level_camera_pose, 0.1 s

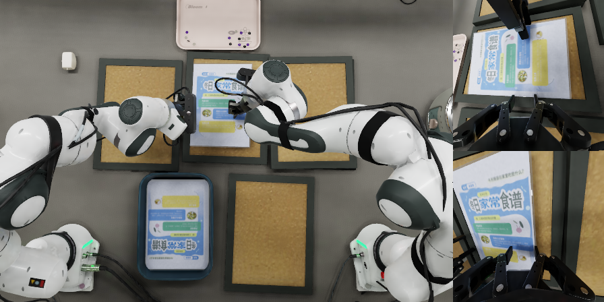R 62 1220 233, -19 97 -15, 98 18 -12, 56. L -126 1236 241, 35 92 16, 0 17 -99, 50. Camera 1267, 0 100 9, 100 0 0
R515805308481597485598518488056 L468809310535592516500517401050

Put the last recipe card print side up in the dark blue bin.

R512799308469592477595530493055 L468812310534593514500515401050
